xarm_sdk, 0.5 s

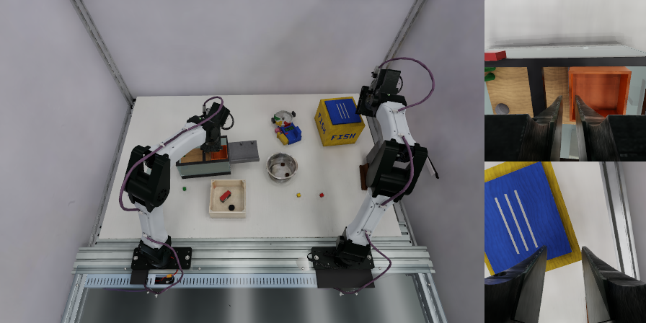R 510 -436 182, 70 -16 -70, -23 -97 -1, 37. L 394 154 98, 47 12 -87, 9 -99 -9, 11. Camera -177 15 966, 51 2 -86, 0 -100 -2
right.set_servo_cartesian([510.4, -435.6, 181.8, -179.5, -45.9, -13.6])
right.set_gripper_position(373)
left.set_servo_cartesian([393.8, 153.8, 97.9, -174.0, -28.8, 2.4])
left.set_gripper_position(114)

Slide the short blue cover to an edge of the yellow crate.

right.set_gripper_position(385)
left.set_servo_cartesian([397.0, 148.9, 159.4, -174.1, -29.5, 2.5])
left.set_gripper_position(110)
